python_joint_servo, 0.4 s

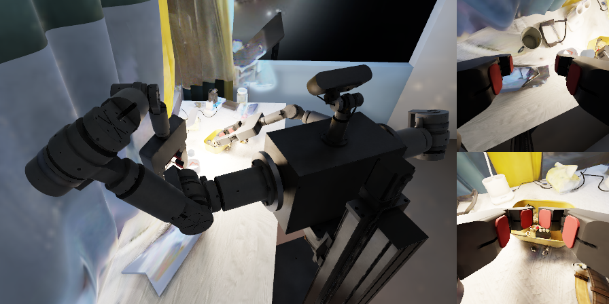R joints 154 -109 54 26 -126 39 -30, 693 127 52, 49 67 -56, 77 -64 -10, 2. L joints 91 -58 -90 -111 37 -54 125, 324 421 221, 31 -2 -95, 60 -78 21, 106. Camera -431 449 981, 71 -25 -66, -33 -94 0
right.servo_j([2.692, -1.901, 0.945, 0.450, -2.196, 0.677, -0.532])
right.gripper.move(0.002)
left.servo_j([1.587, -1.016, -1.574, -1.939, 0.647, -0.940, 2.184])
left.gripper.move(0.106)

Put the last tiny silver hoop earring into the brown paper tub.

right.servo_j([2.692, -1.901, 0.945, 0.450, -2.197, 0.677, -0.531])
right.gripper.move(0.034)
